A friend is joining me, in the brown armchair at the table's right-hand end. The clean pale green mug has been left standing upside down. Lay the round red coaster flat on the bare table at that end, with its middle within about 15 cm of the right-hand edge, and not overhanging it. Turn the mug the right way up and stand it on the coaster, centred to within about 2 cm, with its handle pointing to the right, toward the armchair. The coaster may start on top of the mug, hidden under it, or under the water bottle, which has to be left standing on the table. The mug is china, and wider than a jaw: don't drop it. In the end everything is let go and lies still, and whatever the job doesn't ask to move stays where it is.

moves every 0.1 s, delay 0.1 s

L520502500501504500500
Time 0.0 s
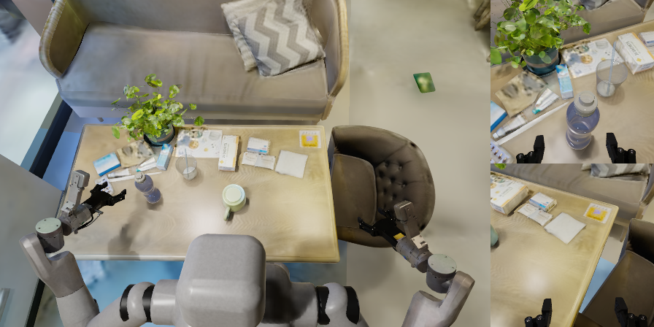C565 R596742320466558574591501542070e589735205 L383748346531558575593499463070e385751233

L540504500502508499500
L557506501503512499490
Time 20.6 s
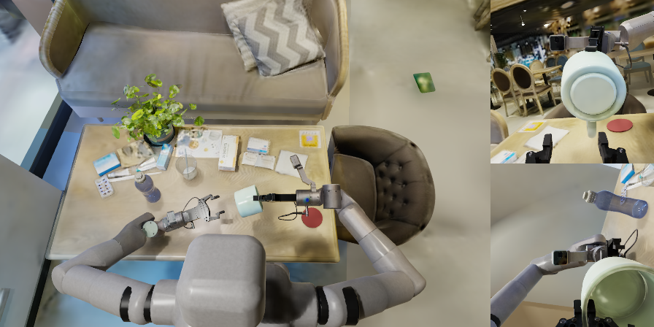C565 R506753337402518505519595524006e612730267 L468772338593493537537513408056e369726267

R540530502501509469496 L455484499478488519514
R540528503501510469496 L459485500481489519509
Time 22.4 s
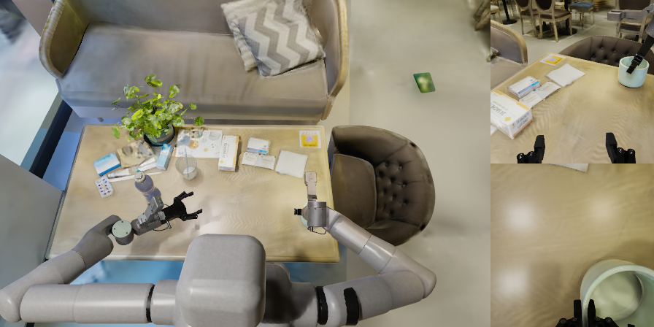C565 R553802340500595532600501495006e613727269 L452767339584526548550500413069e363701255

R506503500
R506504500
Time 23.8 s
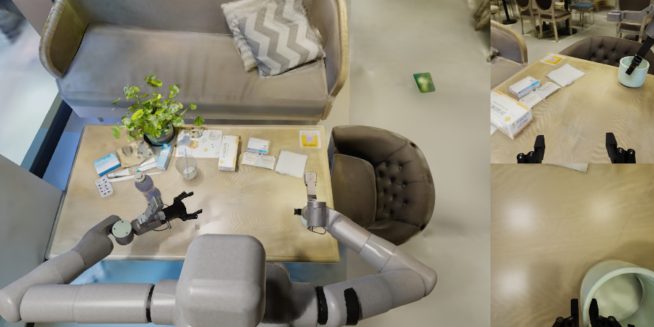C565 R554803340501595531600501495021e613726270 L452767339584526548550500413069e363701255

R502501500500500500507
R502501499
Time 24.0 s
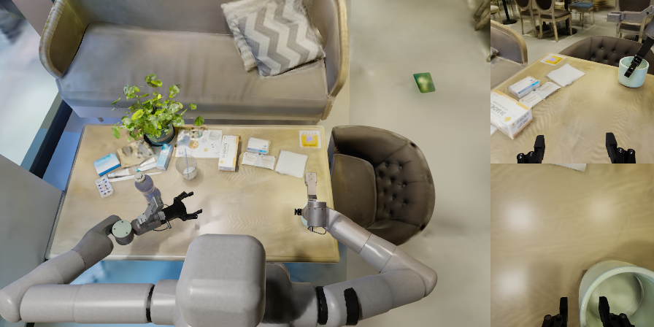C565 R554803340501595531600501495035e613726270 L452767339584526548550500413069e363701255

R501500500
hold
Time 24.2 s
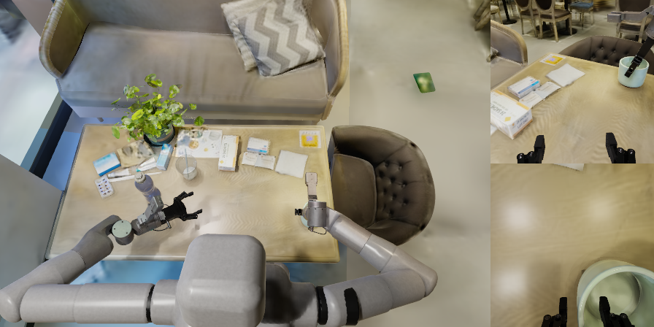C565 R555803340502595531600500494036e614726269 L452767339584526548550500413069e363701255

hold
R500486504
R500471508
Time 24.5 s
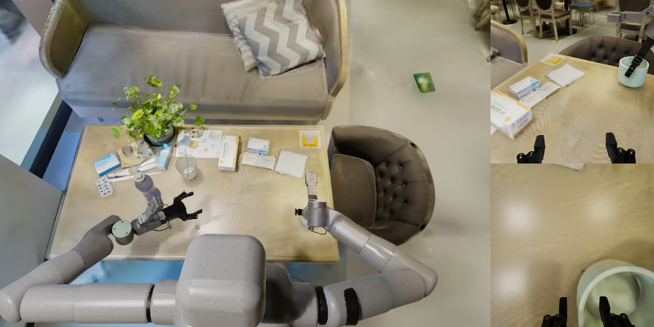C565 R555802339501596529600500494036e614725270 L452767339584526548550500413069e363701255

R510455517507496500500
R520447521512493500500
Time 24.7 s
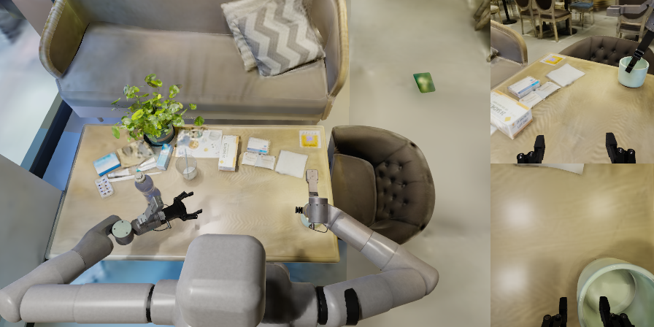C565 R555794342499595532600502497036e615721269 L452767339584526548550500413069e363701255

R533444520515491499510
R538443520517489500510
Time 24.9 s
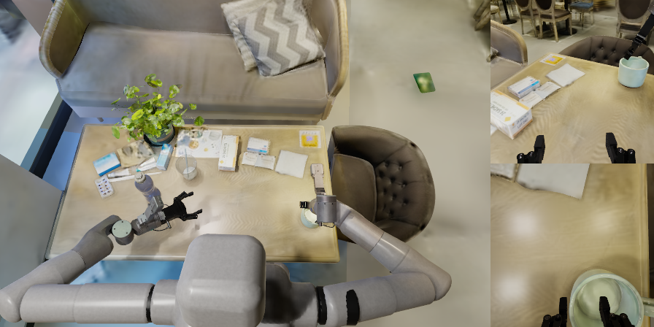C565 R559782346495590542600503505039e619711264 L452767339584526548550500413069e363701255

R539449516515490499511
R537456512512492498506
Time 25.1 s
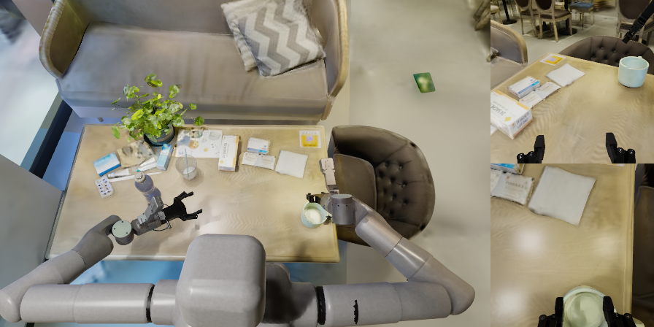C565 R566771350491585552599503513047e621699256 L452767339584526548550500413069e363701255

R522475506506496498500
R512491502502500498500
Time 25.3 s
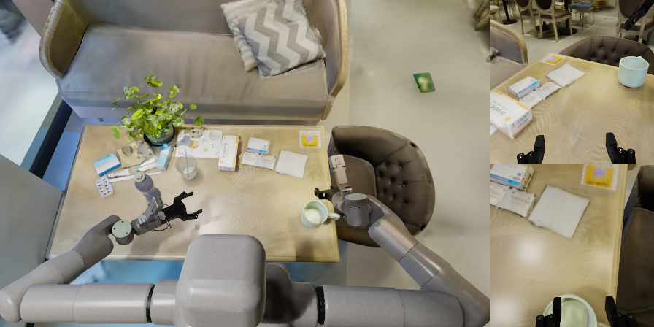C565 R570767351489583555599501517050e621693252 L452767339584526548550500413069e363701255

hold
hold
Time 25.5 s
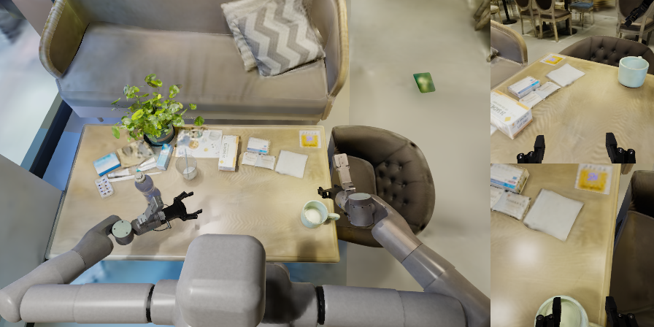C565 R572765351490582556599500517050e621691251 L452767339584526548550500413069e363701255

hold
hold
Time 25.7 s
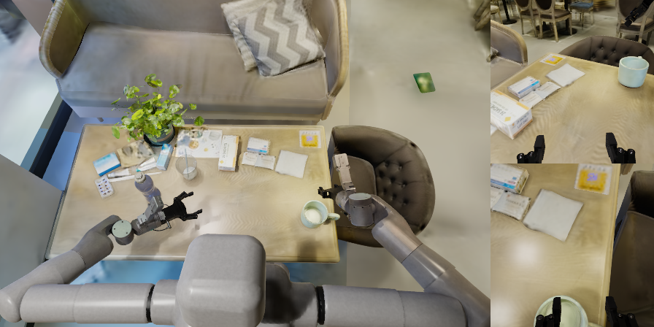C565 R572765351490582556599500517050e621691251 L452767339584526548550500413069e363701255

hold
hold
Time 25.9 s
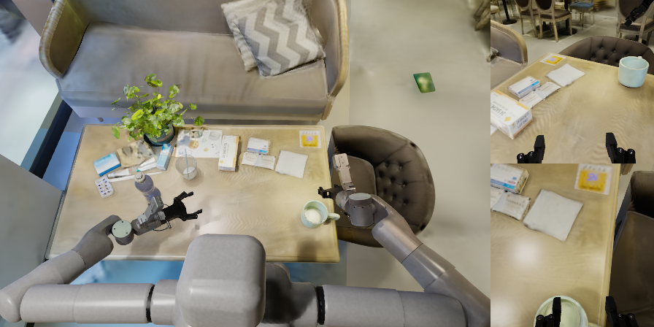C565 R572765351490582556599500517050e621691251 L452767339584526548550500413069e363701255

hold
hold
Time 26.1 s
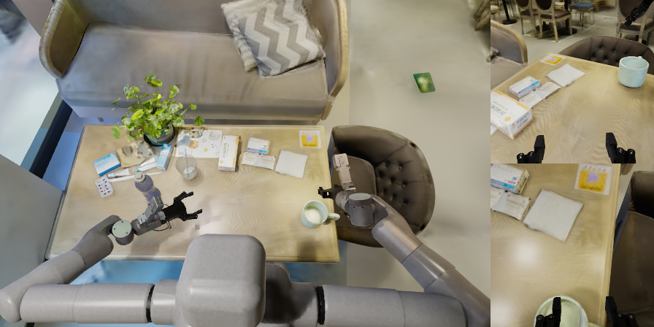C565 R572765351490582556599500517050e621691251 L452767339584526548550500413069e363701255

hold
hold
